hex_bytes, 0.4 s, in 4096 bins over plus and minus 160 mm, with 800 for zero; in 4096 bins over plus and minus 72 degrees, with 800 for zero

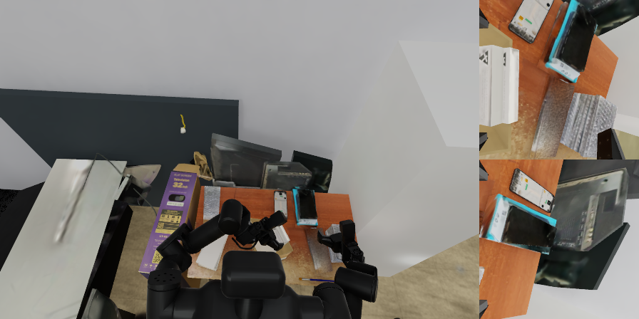R 388 1113 427, -13 56 82, 98 -6 20, 107. L 166 1144 411, 59 77 26, 39 1 -92, 99. Camera 1310, 1 82 57, 100 -1 0

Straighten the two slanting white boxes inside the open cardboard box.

8008008008008008000007D581598D7FF7FF8041DA
